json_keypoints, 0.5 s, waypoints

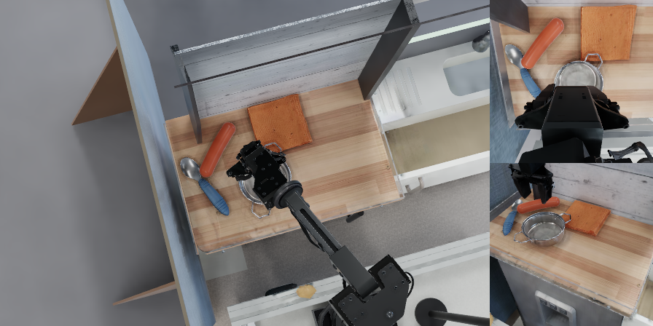R 302 105 102, 8 -2 -100, -3 -100 2, 46. Camera 118 181 1300, 16 -5 -99, -27 -96 0
{"arm": {"points": [293.2, 107.9, 221.2, 303.2, 137.9, 100.9, 301.5, 72.4, 102.3]}}

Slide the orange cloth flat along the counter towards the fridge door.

{"arm": {"points": [348.7, 58.5, 190.9, 353.4, 88.9, 70.8, 351.7, 26.2, 71.2]}}
